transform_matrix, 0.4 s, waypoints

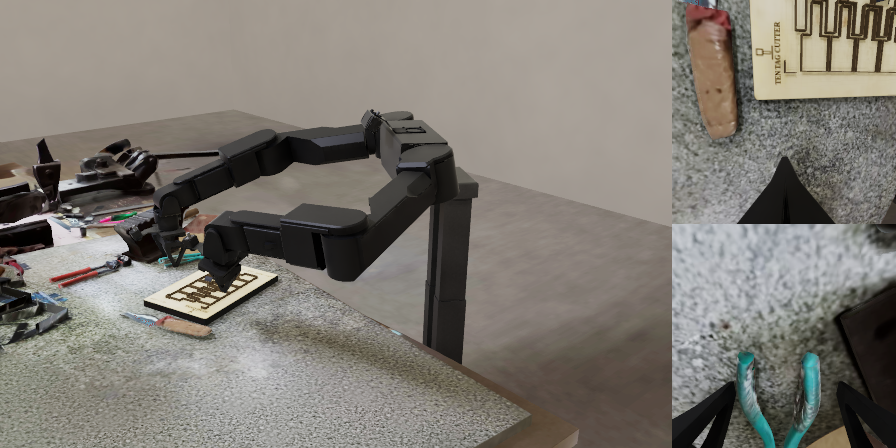R 742 -173 16, 1 0 -100, 40 -92 0, 79. L 581 225 102, 6 -32 -94, -60 -77 23, 0. Base. Camera 503 1673 775, -11 -93 -34, -99 12 0
right matrix: 0.915 0.403 0.008 0.742 0.403 -0.915 0.005 -0.173 0.009 -0.001 -1.000 0.016; gripper: 0.079
left matrix: 0.799 -0.598 0.061 0.581 -0.551 -0.769 -0.325 0.225 0.241 0.226 -0.944 0.102; gripper: 0.000
base: 0.000 0.000 0.000

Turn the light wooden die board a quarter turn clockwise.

right matrix: 0.917 0.399 0.004 0.740 0.399 -0.917 0.003 -0.171 0.005 -0.001 -1.000 0.014; gripper: 0.055
left matrix: 0.798 -0.600 0.061 0.581 -0.552 -0.768 -0.324 0.225 0.242 0.225 -0.944 0.102
